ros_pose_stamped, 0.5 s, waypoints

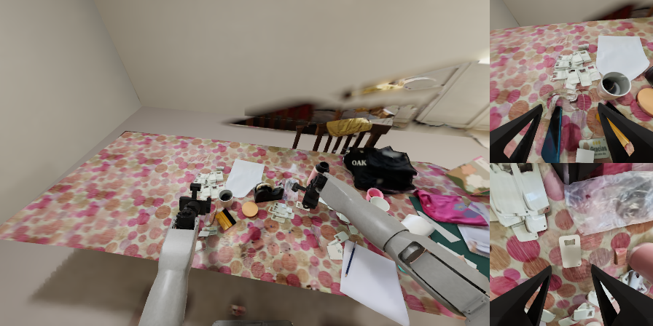R 648 -283 59, 11 5 -99, 89 -45 8, 64. L 598 277 160, 79 5 -61, -2 -99 -12, 89. Base. Camera 156 61 882, 69 -1 -72, 0 -100 1
right_pose: {position: {x: 0.6484, y: -0.2832, z: 0.0594}, orientation: {x: 0.849, y: 0.525, z: 0.062, w: 0.009}}
right_gripper: {position: 0.0639}
left_pose: {position: {x: 0.5983, y: 0.2772, z: 0.1599}, orientation: {x: -0.896, y: 0.037, z: -0.439, w: 0.048}}
left_gripper: {position: 0.0892}
base: {forward: 0.0000, left: 0.0000, turn_left: 0.000}

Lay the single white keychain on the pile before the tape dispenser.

right_pose: {position: {x: 0.6517, y: -0.2860, z: 0.0482}, orientation: {x: 0.834, y: 0.552, z: 0.016, w: 0.010}}
right_gripper: {position: 0.0658}
base: {forward: -0.0001, left: -0.0001, turn_left: 0.000}
